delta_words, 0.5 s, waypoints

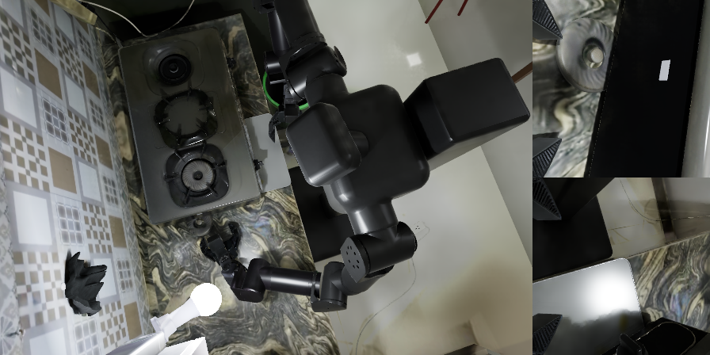R 84 1316 440, 0 79 -61, -100 0 1, 98. L -196 1373 103, -34 68 65, 89 -1 47, 103. Camera 1394, 0 97 22, 100 0 0

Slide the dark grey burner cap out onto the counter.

R right 3 up 2 near 8 cw 1 open 2 L left 30 up 4 away 2 tipaway 1 tipleft 1 open 1
